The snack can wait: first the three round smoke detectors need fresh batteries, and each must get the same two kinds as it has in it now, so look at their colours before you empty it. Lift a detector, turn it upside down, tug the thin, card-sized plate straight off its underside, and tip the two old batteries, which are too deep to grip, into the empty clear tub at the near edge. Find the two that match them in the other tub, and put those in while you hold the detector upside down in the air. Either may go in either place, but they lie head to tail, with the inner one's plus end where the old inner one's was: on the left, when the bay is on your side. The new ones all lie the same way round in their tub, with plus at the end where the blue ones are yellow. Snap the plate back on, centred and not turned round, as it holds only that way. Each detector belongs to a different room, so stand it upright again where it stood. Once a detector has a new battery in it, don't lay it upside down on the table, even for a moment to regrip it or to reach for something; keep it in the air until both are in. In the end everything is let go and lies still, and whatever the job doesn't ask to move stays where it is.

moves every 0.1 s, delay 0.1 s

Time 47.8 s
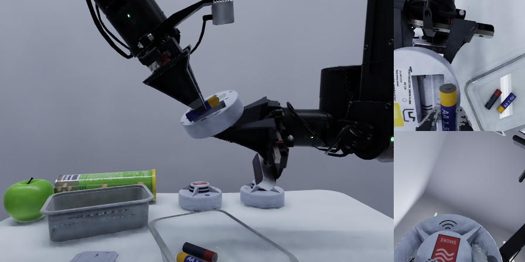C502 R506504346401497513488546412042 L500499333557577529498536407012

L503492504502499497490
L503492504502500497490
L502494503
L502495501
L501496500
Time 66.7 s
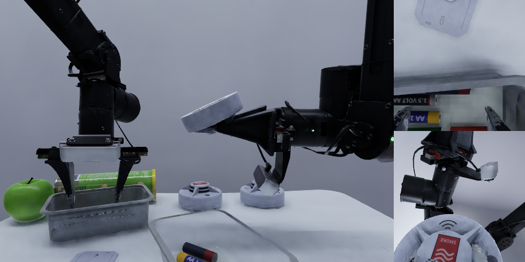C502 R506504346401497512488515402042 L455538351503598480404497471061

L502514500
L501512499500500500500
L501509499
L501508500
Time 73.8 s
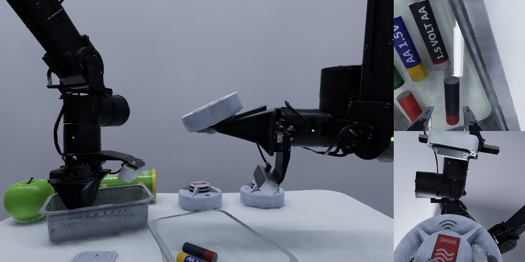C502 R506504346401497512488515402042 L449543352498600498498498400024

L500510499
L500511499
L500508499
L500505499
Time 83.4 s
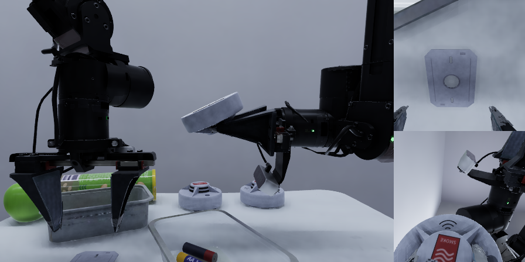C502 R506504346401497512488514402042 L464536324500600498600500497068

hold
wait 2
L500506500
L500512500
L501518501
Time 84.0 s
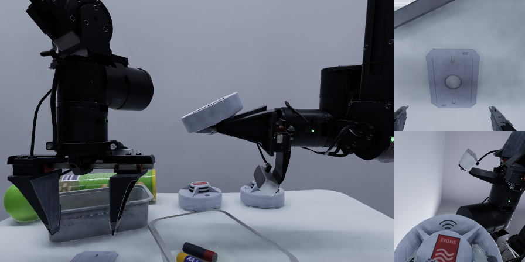C502 R506504346401497512488514402042 L464537324499600497600501497068

L501518501
L501516502
L501512502
L502508502
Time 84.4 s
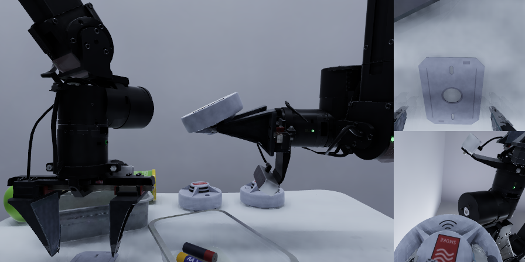C502 R506504346401497512488514402042 L464543324499600497600501497068

L501507501
L501507501
L500508500
L500507500
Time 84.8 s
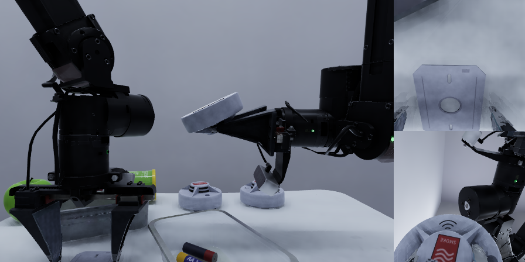C502 R506504346401497512488514402042 L464547324499600498600501498068

L500506500
L501505501
L501503501
L501502501
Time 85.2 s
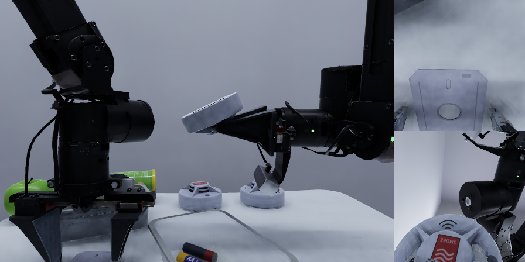C502 R506504346401497512488514402042 L464548324499600498600501498068

L501502501
L500502500
L500502500500501500460
L500502500500501500460
L498502499500500501460
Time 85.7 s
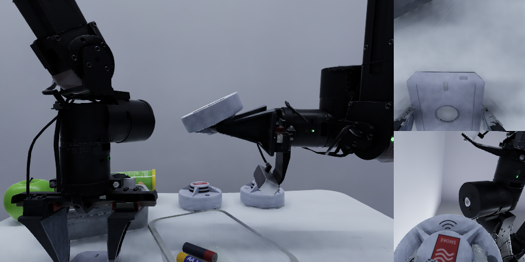C502 R506504346401497512488514402042 L465548324500600498600500498053

L498501499500500501460
L498501499500500502460
L498501499500500501460
L497501500
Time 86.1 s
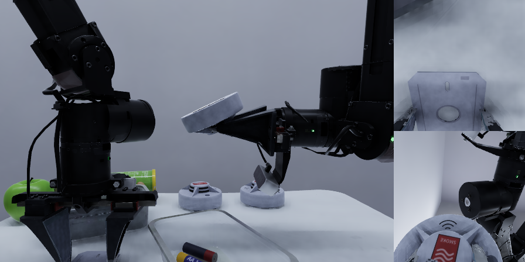C502 R506504346401497512488514402042 L465548325500600498600500497051

L498501500
L498501499
L498501499
L498501499
L498501499
L498501499
L498501499
L498501499
L498491499
L498480499
L500462500
L504450502
L509447506501500496490
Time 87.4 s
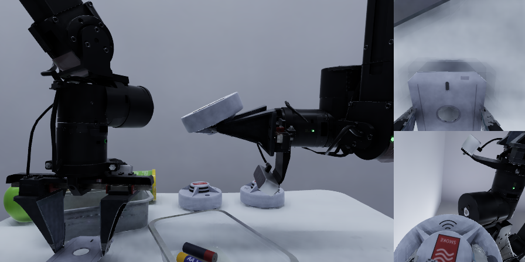C502 R506504346401497512488514402042 L463540324498600498600502497051

L512448509500500495490
L522448519500500489490
L529447526501500484490
L530444528502500481490
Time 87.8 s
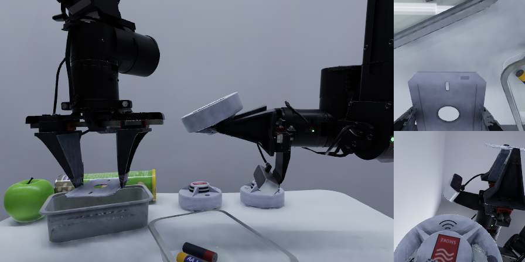C502 R506504346401497512488514402042 L467524329502600500600498498051

L529443526502501481490
L526441523502502481490
L523438521502503481490
L524444515503503483490
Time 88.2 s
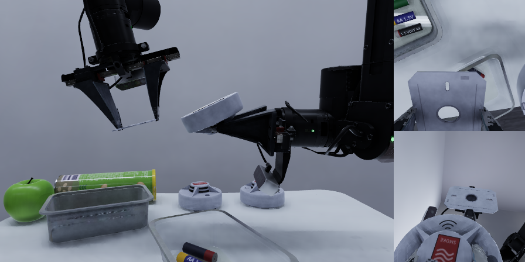C502 R506504346401497512488514402042 L478500343526596505596474498051

L527451509503503484490
L538473499501503489490
L548490493500502493490
L547503491499501496490
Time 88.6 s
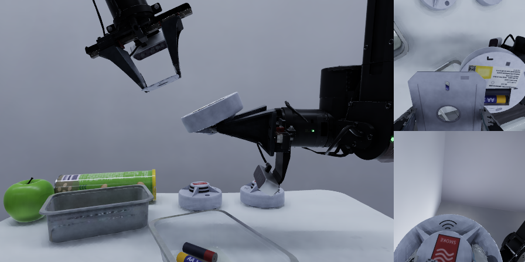C502 R506504346401497512488514402042 L488488347539592507592461494051

L540505496500500496490
L525504501501499496490
L515503503502499496490
L510499502502500496490
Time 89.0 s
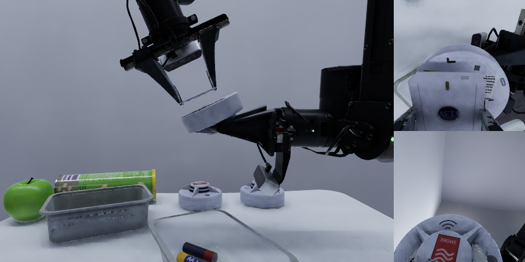C502 R506504346401497512488514402042 L500493345539592505592461494051

L509497501501500497490
L507494500501500497490
L506492500501500496490
L505491500501501496490
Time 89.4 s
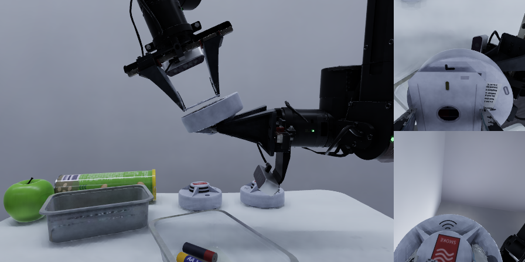C502 R506504346401497512488514402042 L501495345539592506592461495051

L505491500501501496490
L505490500501501496490
L505491500501500496490
L503493500
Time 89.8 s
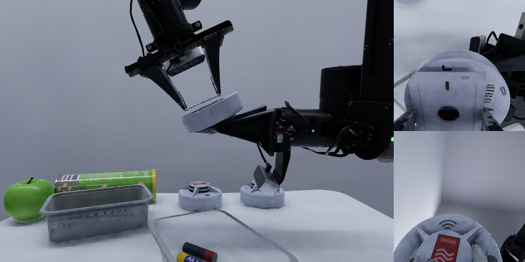C502 R506504346401497512488514402042 L502495345540591506592460495051

L502496500
hold
hold
hold
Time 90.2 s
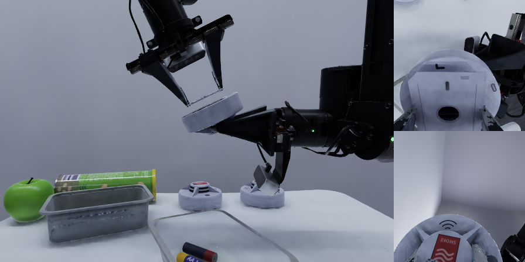C502 R506504346401497512488514402042 L502493345542590507591458494051

L500502499499501500490
L500504498
L501505499
L501506499
L501506500
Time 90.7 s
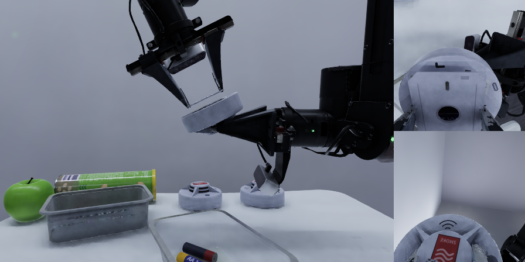C502 R506504346401497512488514402042 L502494345542590506591458494051

L501506500
L503507500
L503510499
L503512498
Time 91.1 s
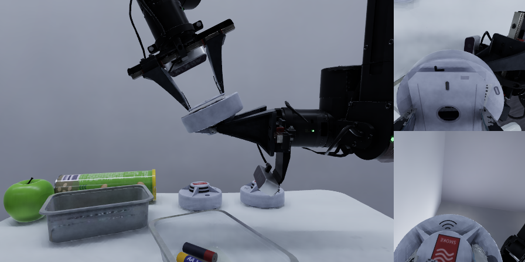C502 R506504346401497512488514402042 L503495345543590506590457494051

L504513498
L502510498
R499498501 L502509498
R499498501 L502508498
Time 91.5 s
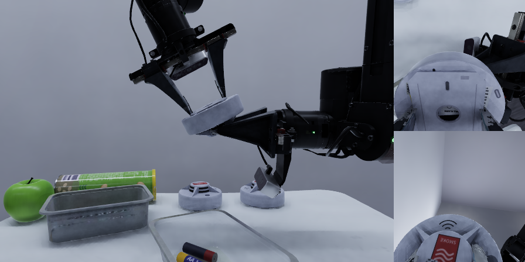C502 R506505346401498512488514402042 L503497345543590507590457494051

R499498501 L501505499
R499498501 L500503499
R499498501 L500501499
L499500499
hold
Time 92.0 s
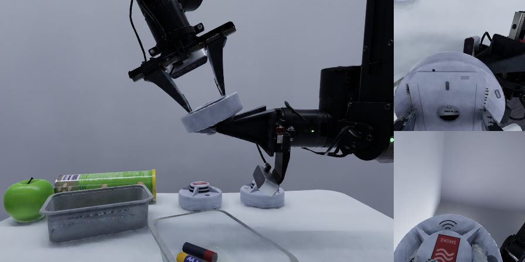C502 R505504346401497512488515402042 L503496345543590507590457494051

R501502501 L501502500
R501502501 L501503500
R501502501 L501503500
R501502501 L501503500
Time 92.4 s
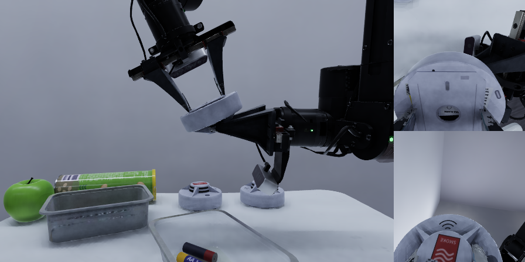C502 R505504346401497511488515402042 L503496345542590506591458494051

R501502501 L501503500
R501501501 L501502500
hold
hold
hold
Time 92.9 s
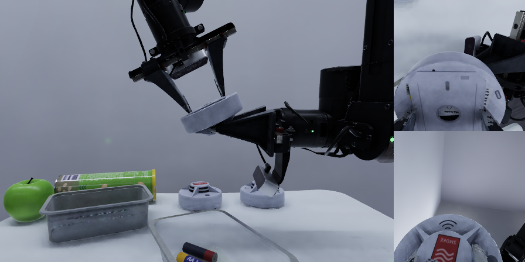C502 R505504346401497512488514402042 L503496345542590506591458494051

L500500500499501500518
L500500500499501500518
L500500499499500500515
R500500497 L498500500
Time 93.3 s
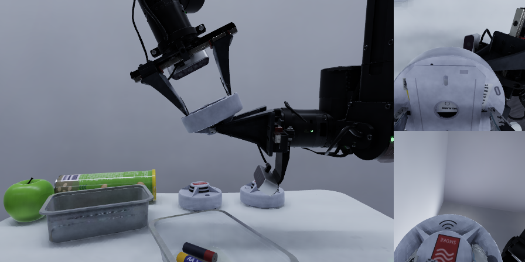C502 R506504347401497514486514402042 L504496345543590505590457494067

R499500496 L495493499
R500500497 L491486499
R500500498 L480479501
L470474502
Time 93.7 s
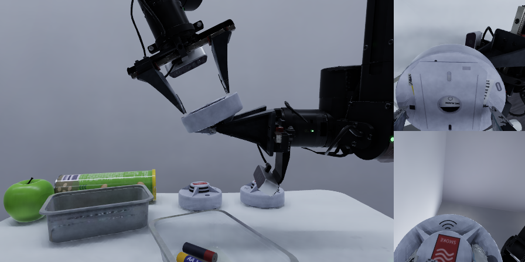C502 R505504346401497513487514402042 L502494344542591504591458495068

R504501504507503498490 L457480505
R508501509515506496490 L449488506
R515503517528512492490 L455495506
R521505523538517489490 L466497504
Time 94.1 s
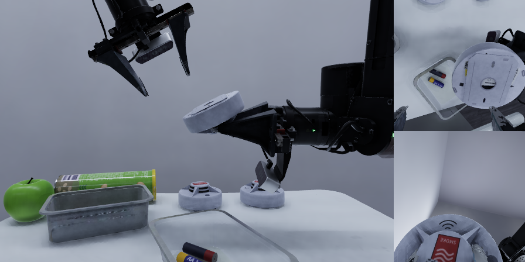C502 R507504348401499516484527405042 L485488347542591505591458496068

R523506524541517486490 L485497500
R523507522540516483490 L495497498
R525508520540515479490 L500498498
R527509519541514476490 L500498498
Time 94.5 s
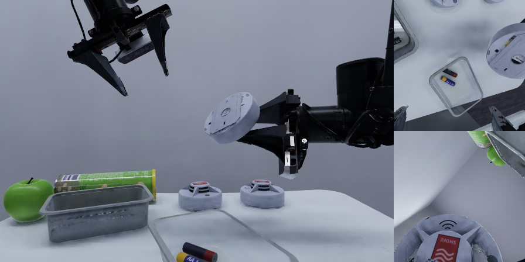C502 R516505356407504537476572434042 L479487348542591505591458495068

R528510517539512474490 L500498499
R528511515537511472490 L500498499
R529512513535510469490 L500498499
R531513512535510466490
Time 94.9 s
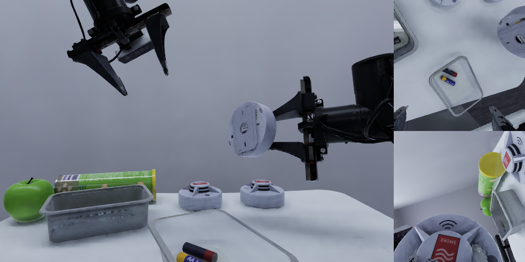C502 R527509362417511555498597478042 L479487348542590505590458495068

R531513510533507465490
R530513508530506464490
R531514506528504461490
R534515505527503458490
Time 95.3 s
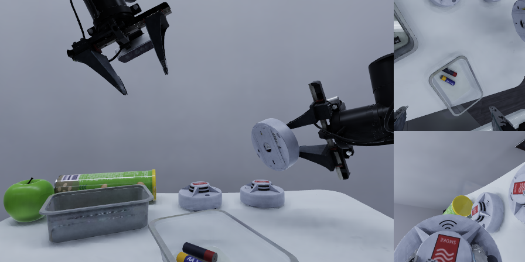C502 R538512366429519568535593510042 L479487348543590505590458495068

R533515502524500457490
R533515500522499458490
R533516497520497456490
R534516495518496454490
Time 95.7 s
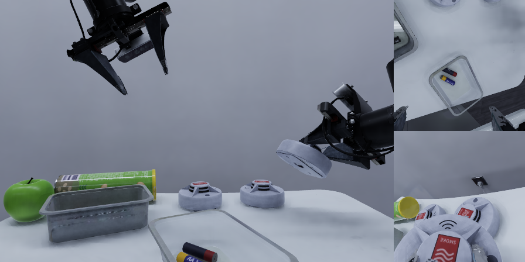C502 R552517367446532578580550534042 L479487348543590505590458495068

R529520495514495460490
R522525495510495468490
R511536496505496481490
R504542499503498491490
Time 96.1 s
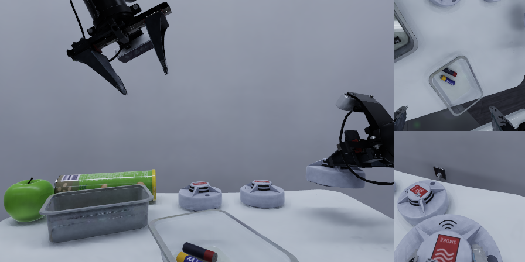C502 R562526365460542582591505542042 L479487348543590505590458495068

R500533500502499497490
R500521501
R499511502503499499490
R499508501
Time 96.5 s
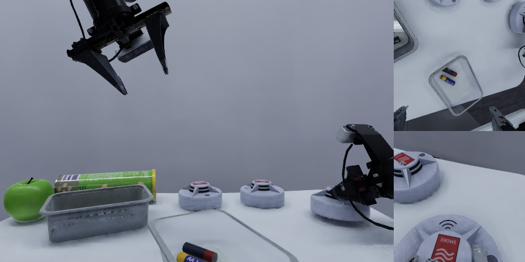C502 R563538364462543582591501542042 L479487348543590505590458495068

R499504501
R499502501
R499501500500499500523
R499501499500499500523
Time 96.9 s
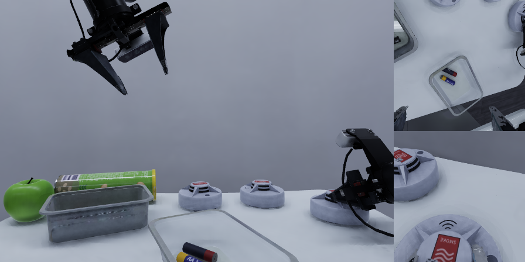C502 R563539365462542582591500542042 L479487348543590505590458495068

R498502498500499500519
R498503497
R499503497
R499503498
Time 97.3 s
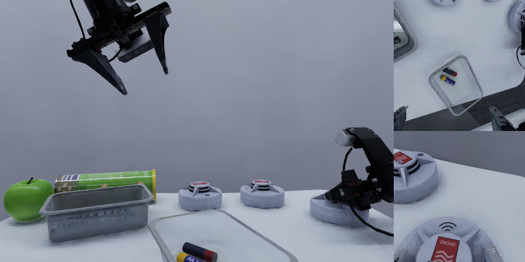C502 R563539365462542582590499543063 L479487348543590505590458495068

R499502499
R499502499
R500502499
hold
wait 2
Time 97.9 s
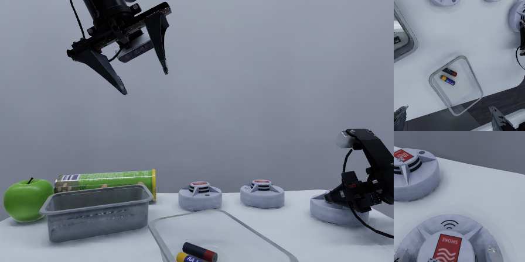C502 R563539365461542582590499543063 L479487348543590505590458495068

hold
R500494499
R500488499
R504476492
R508469485
R501477498498505499500
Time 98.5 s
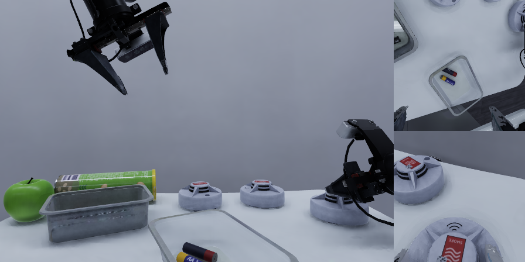C502 R563533362461542582590500543063 L479487348543590505590458495068

R491490513495510498500
R475502529494517498500
R467507541496523498500
R456505540500527499500
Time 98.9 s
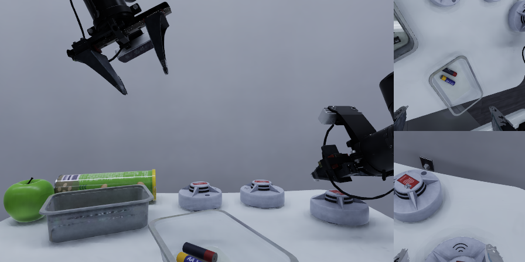C502 R557530369472547584595498532063 L479487348543590505590458495068

R451502532503530501500
R459497521505526502500
R470494511505521502500
R490495505503513502500
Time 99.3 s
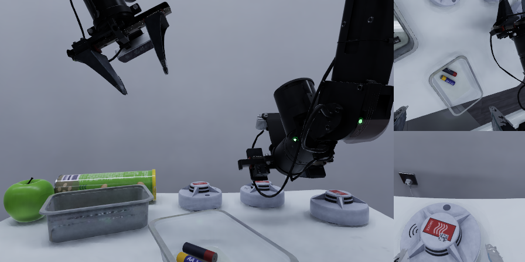C502 R537532379494545589600497508063 L479487348543590505590458495068

R503497503502508501500
R504498502501504500500
R504497502501503500500
R504496503502503500500
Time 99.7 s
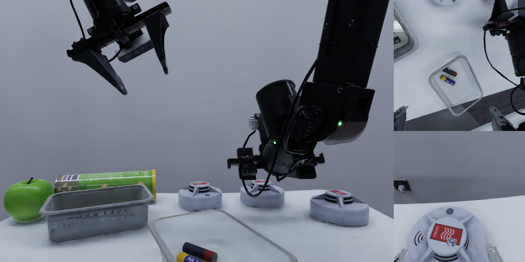C502 R534531380503544590600498498063 L479487348543590505590458495068

R503496502
R502497502
R501497502
R500498501
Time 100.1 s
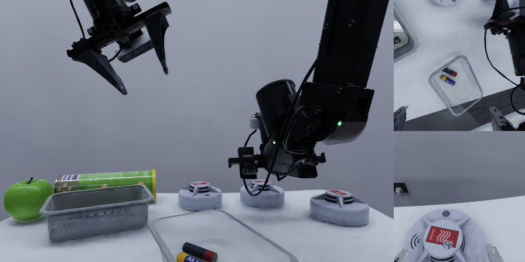C502 R535531381505543590600498496063 L479487348543590505590458495068

hold
hold
hold
hold
